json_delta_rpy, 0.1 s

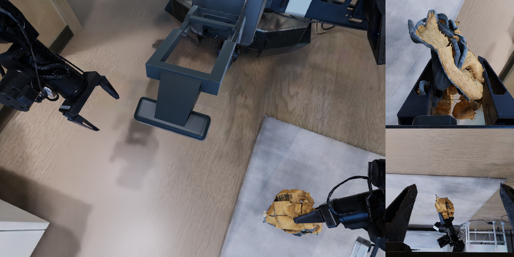R 301 -231 286, 2 42 -91, -100 4 0, 92. L 381 325 159, 37 -60 -70, 39 -59 71, 38. Camera 477 58 771, -37 -12 -92, -31 95 0

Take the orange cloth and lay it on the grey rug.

{"right": {"grip": 1.00}, "left": {"position": {"x": 3.1, "y": 9.5, "z": -21.9}, "rotation": {"roll": -0.1, "pitch": -0.2, "yaw": -0.1}, "grip": 0.00}}
